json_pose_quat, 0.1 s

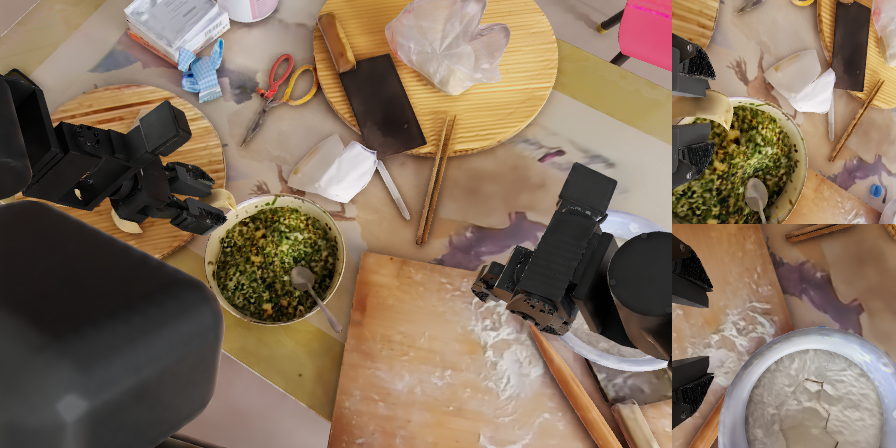R 367 -297 166, 16 -4 -99, -24 -97 0, 45. L 408 134 147, 34 -46 -82, -80 -60 0, 23. Camera 52 -149 995, 40 11 -91, 28 -96 0
{"right": {"position": [0.367, -0.297, 0.166], "rotation": [0.012, 0.990, -0.118, 0.081], "gripper": 0.045}, "left": {"position": [0.408, 0.134, 0.147], "rotation": [0.136, 0.854, -0.425, 0.269], "gripper": 0.023}}

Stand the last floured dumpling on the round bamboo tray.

{"right": {"rotation": [0.011, 0.990, -0.118, 0.081], "gripper": 0.046}, "left": {"position": [0.431, 0.167, 0.143], "rotation": [0.136, 0.845, -0.441, 0.269], "gripper": 0.021}}
